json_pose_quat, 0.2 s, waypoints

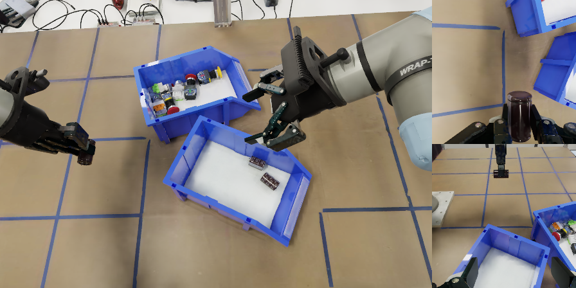R 427 -43 312, 1 76 -65, 100 -1 0, 87. L 410 299 239, 0 -35 -94, -1 -94 35, 27. Camera 176 -7 766, 41 4 -91, -2 -100 -5
{"right": {"position": [0.427, -0.043, 0.312], "rotation": [0.296, -0.644, -0.639, -0.299], "gripper": 0.087}, "left": {"position": [0.410, 0.299, 0.239], "rotation": [0.179, 0.984, -0.003, 0.003], "gripper": 0.027}}

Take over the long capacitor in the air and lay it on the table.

{"right": {"gripper": 0.088}, "left": {"position": [0.398, 0.408, 0.220], "rotation": [0.074, 0.997, -0.003, -0.002], "gripper": 0.000}}
